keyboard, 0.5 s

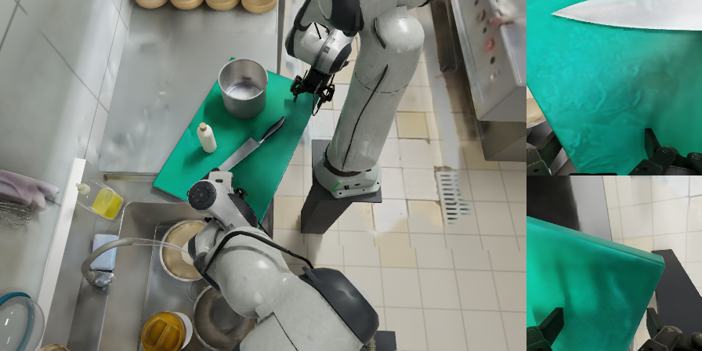R 160 1051 682, -21 96 -19, 97 18 -16, 88. L -106 1055 281, 10 98 18, 74 -20 65, 88. Camera 1079, 0 94 35, 100 0 0

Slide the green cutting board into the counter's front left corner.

R> a13 r4 w5 i1 j2 L> d5 r1 w21 i2 e1
